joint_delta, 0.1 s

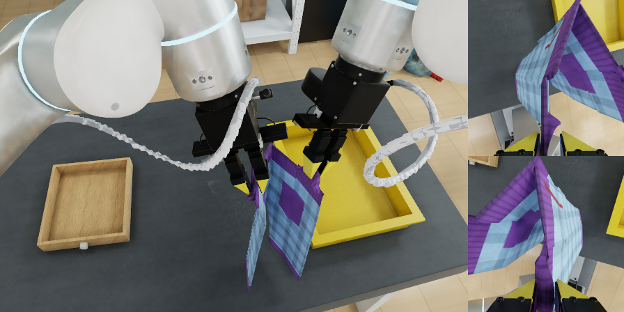R joints 75 -28 -44 96 8 -2 23, 462 -106 377, -24 36 -90, 17 -90 -40, 11. L joints -28 -38 -5 80 18 -4 -31, 451 -6 381, -21 -26 -94, -16 -94 30, 12. Camera 166 82 862, 58 -11 -81, -19 -98 0

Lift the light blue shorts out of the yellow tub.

R526564485571488560525489 L502516497556488574476488
